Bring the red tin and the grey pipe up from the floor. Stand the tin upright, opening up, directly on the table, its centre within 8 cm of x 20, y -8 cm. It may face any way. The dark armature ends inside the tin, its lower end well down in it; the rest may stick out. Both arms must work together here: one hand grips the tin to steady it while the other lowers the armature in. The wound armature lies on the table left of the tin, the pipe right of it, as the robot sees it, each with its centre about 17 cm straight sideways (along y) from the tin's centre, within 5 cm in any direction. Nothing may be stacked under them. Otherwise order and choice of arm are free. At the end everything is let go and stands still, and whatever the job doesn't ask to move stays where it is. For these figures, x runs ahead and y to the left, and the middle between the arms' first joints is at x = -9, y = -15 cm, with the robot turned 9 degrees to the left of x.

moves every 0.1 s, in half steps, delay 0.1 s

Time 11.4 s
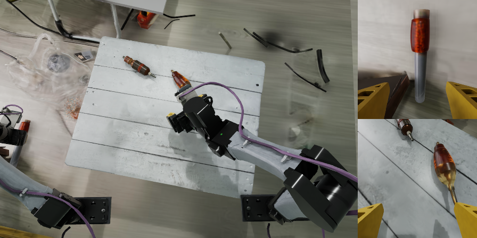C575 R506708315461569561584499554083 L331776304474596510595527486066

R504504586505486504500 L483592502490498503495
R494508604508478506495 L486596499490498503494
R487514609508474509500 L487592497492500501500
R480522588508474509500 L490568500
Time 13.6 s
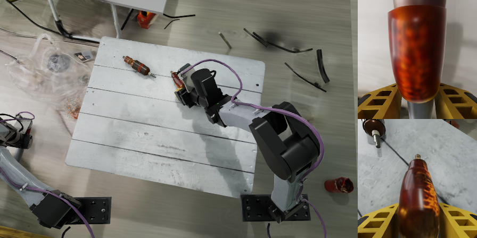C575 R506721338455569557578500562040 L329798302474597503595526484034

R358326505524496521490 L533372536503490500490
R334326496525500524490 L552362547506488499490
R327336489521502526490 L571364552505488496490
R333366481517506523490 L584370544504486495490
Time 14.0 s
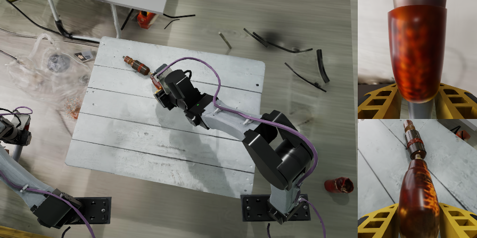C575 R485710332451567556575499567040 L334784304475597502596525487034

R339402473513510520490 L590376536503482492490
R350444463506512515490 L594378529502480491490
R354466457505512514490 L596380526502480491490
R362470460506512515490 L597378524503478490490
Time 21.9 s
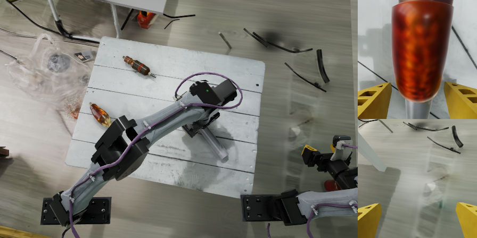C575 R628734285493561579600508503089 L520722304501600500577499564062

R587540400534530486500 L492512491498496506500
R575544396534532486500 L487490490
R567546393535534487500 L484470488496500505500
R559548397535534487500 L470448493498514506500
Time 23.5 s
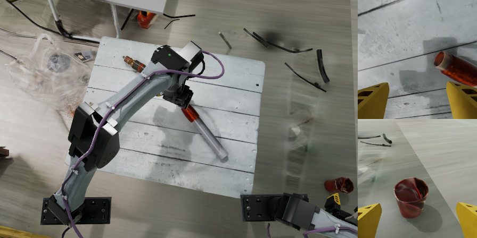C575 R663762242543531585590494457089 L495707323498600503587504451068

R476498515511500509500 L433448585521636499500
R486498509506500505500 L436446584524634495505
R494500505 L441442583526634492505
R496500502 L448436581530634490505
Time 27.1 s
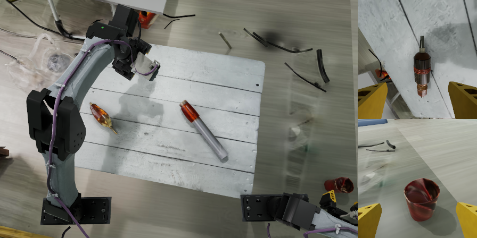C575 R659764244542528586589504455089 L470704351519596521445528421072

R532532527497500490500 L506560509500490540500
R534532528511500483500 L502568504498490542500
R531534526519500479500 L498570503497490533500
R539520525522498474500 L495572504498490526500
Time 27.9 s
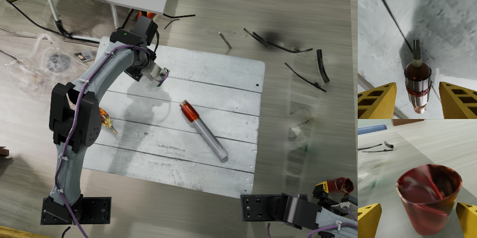C575 R661778253543522587588510454089 L470717353499598522443517420049

R531484511500496477500 L505536496498496509500
R526482505499496479500 L504534495498496509500
R523480503499496479500 L504534495497496510500
R519482502497496480500 L504534495497496510500
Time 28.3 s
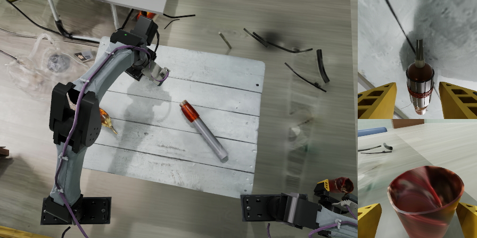C575 R664779255544519588588509454089 L471718354499597523443518420049

R518484503497496480500 L504528495497498508500
R515486504497494480500 L501512498
R512486504498494483500
R508488503500496487500 L498498503
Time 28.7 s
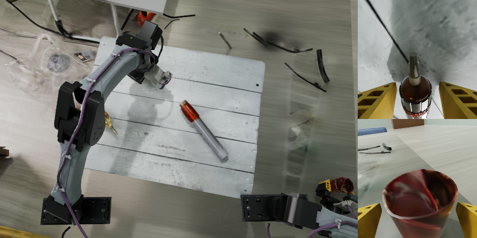C575 R665778255544518588589505454089 L471722353495598521443515419049

R503492502499498492500
R502496501499498494500
hold
hold
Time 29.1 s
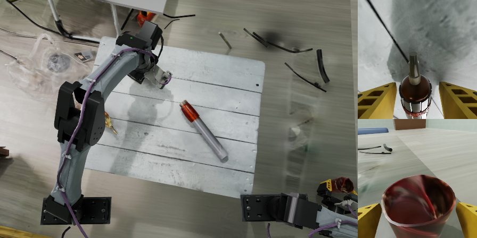C575 R666777255544516589590501456089 L471722353495598521443515419049

hold
hold
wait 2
R500502500499500502463 L502498501500500500468
R500502500499500502463 L502498501500500500468
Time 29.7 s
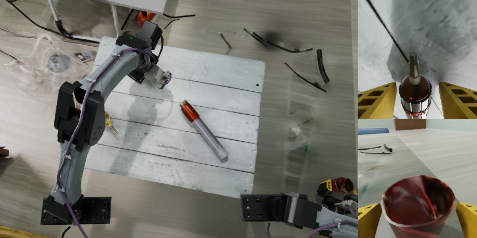C575 R666777255544516589590500456080 L471722353495598521443515419041

R500500500500500503481 L502496501500500500483
R500500500500502503484 L499496502500500500486
R500500500500502503484 L500496500500500500485
R500500500500502503484 L500496500500500500485
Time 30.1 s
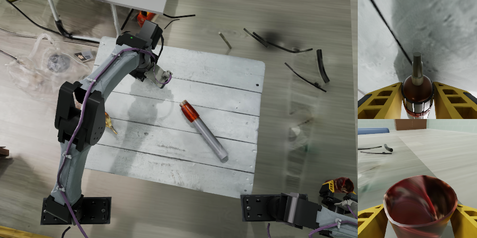C575 R666777255543515589590500456069 L471722353495597522444515419033

R500490500 L500486497
R501482498 L498476496
R503462500 L497456490
R506442499 L494436485
R509416512498496496490 L493404477499496494490
R516396522496492492490 L492374471501490488490
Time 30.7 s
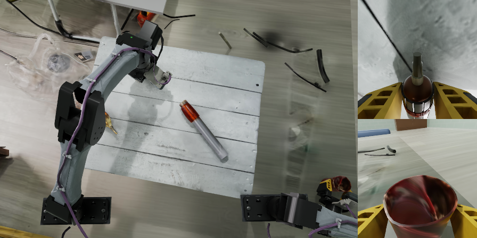C575 R662774257542516589590505457069 L471722351493598519443512418033

R502384554496482489490 L495354464500480477490
R484384581496476492490 L498338456500472467490
R463388605498468493490 L497334448499460452490
R455390614499466494490 L492342438497452442490
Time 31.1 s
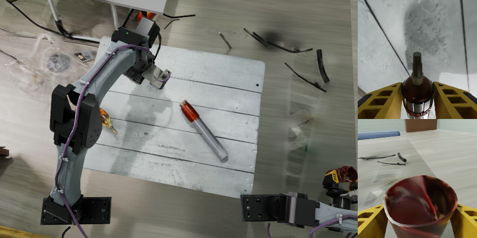C575 R659758267531517594595504468069 L471713346499599512451510413033

R451388614499466492490 L490360427493446437490
R451384614499466489490 L494380420489446432490
R442384609500466487490 L505392421490446427490
R437384605501466488490 L512392429497446422490
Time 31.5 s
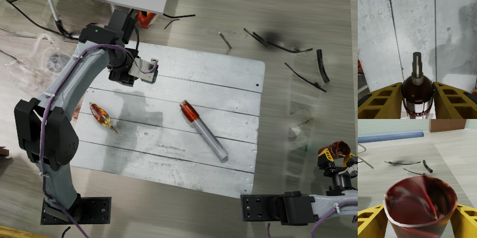C575 R646743288507517598600505492069 L466698336520598509479513403033

R422390596502466491490 L518380443505446418490
R412392589503466492490 L519368452510448414490
R396398579501468496490 L520360460511452413490
R387406572498468499490 L521358466511454413490
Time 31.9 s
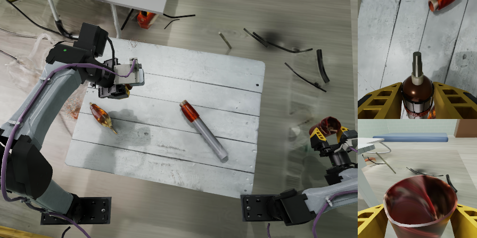C575 R629727305483516597599501517069 L464689324544589513513508401033

R383412561498472499490 L521366473512462419490
R383420551499476502490 L521374476513470424490
R398434538499482502490 L522388484513480437490
R414444530499488502490 L521400489516488447490
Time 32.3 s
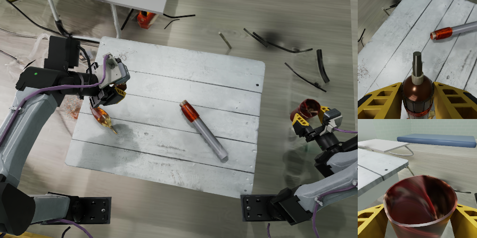C575 R606714315462517591592501538069 L463678319563574525538499408033

R447454523500496500490 L521414496519498459490
R464462518501502498490 L521428496521502469490
R490474513501506498490 L518434496521506476490
R504480508502508497490 L518436496521506479490
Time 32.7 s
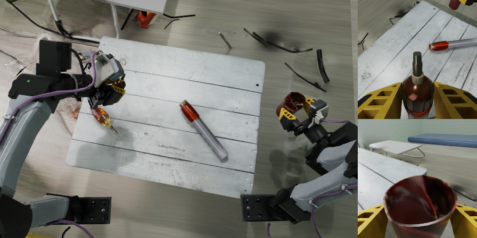C575 R594709318454517587589503546069 L463674319568567529544493410033

R514480505504508495490 L518436493523508480490
R514480505504508495490 L516436495523508480490
R512478504506508495490 L515442494522508481490
R512478504506508495490 L512454497518506486490
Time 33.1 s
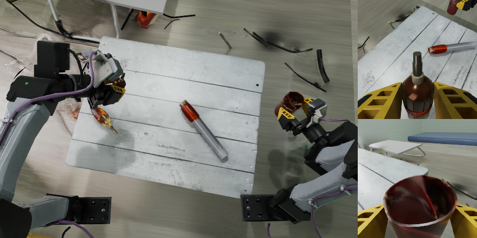C575 R594709318455518587589504545069 L464671318571563531543495410033

R510482503506506495490 L510472500510504490490
R509482504508504493490 L506490502505504494490
R508486503506502495490
R503492502505500496490 L500504503
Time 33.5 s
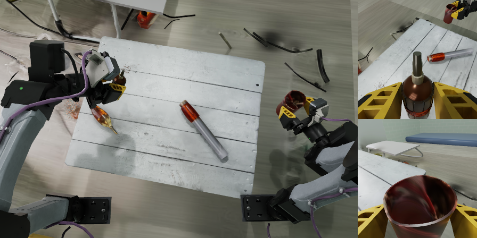C575 R595707319457518588590503543069 L466665318575557533541498409033

R502494501 L499506502
L499506502
L499506502
L499506502
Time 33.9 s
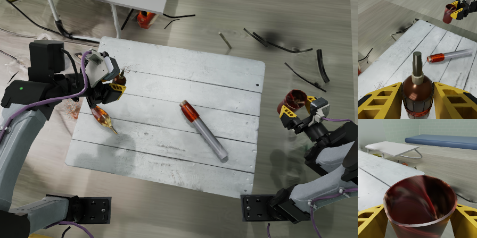C575 R595706319457517589590501543069 L466665318576557533541498409033

L499506502
L499506502
L499506502
L499506502
R490498503 L499506502
R482494504500496500490 L499506502
R467486507500496500490 L499506502
R453480509498494499490 L500504500
R431472515498492499490
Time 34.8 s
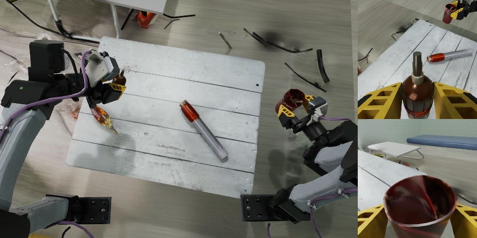C575 R592705320455516588589500546069 L466666318576557533541498409033

R420470519497492500490
R390474519492490504490
R373476518489488504490
R356480511489486504490
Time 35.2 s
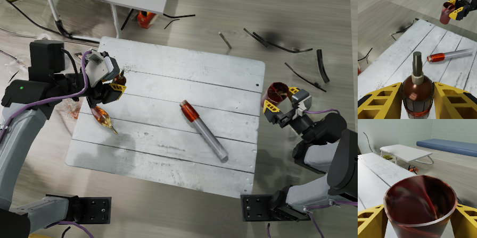C575 R574697322445514582583496556069 L466666318576557533541498409033

R354482507486488505490
R354492497485492503490
R356492493484494501490
R358494492487500500490
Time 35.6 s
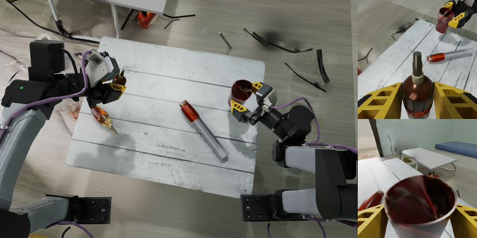C575 R545692320431514571571497570069 L466666318576557533541498409033

R359494493488502499490
R358494492494508498490
R358494492497512498490
R360508486497516498490
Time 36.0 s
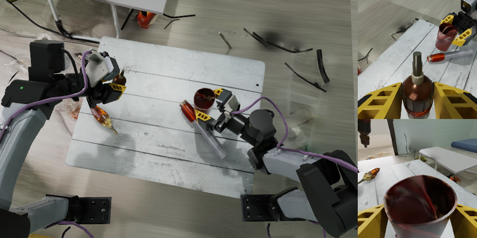C575 R517690312423516561562500578069 L466666318576557533541498409033

R363524486495520496490
R377534486497524498490
R389532491500524500490
R422536503503524502490 L507500498501500498490
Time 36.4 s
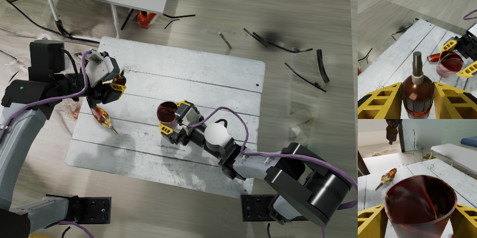C575 R491695303422521559560500580069 L466666318576557533541498409033

R446536512505524506490 L512500494502502494490
R473530519507520510490 L524498488503506487490
R484522521507516510490 L537488485506508479490
R490508523509512512490 L555472477508518466490
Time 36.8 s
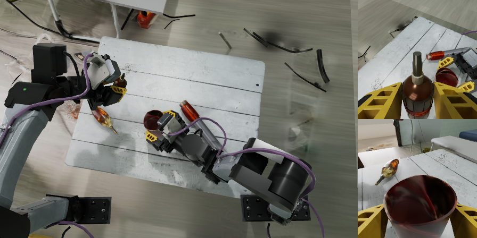C575 R483706301426525562564499577069 L466669317576557531541496409033

R490504520509510512490 L571458466511524456490
R491504516507508510490 L582448452513536444490
R493502512505508506490 L589440442514544435490
R496502512505508504490 L577450448515544441490
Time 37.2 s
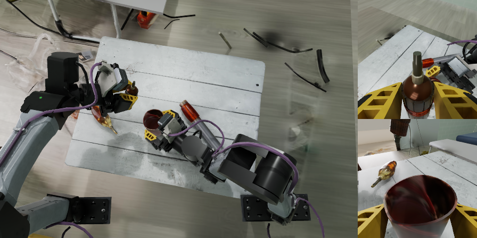C575 R482707302426520564566500575069 L475673312586545523531488406033

R496502509503508502490 L562462455514540448490
R496504509503506502490 L541482473514528463490
R496504509503506502490 L527508485511520473490
R497502508 L516518492508514483490
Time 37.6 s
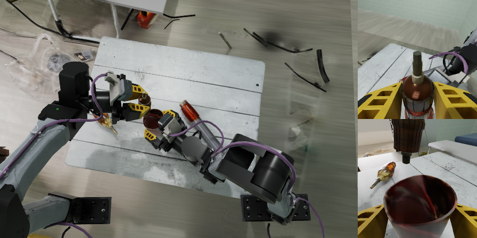C575 R482707303427519565567500575069 L482673306596525510514487402033

R499502504 L512516494507510488490
R500504503 L512496494507508490490
L510486493507508490490
L510482493504508491490
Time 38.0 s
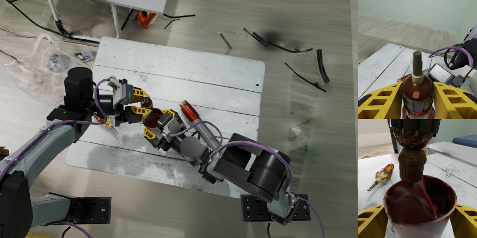C575 R482707303428518567568500573069 L483678306597522509512488401033

L509486492502508491490
L509488492499508494490
L507490490499506494490
L506492492498506496490
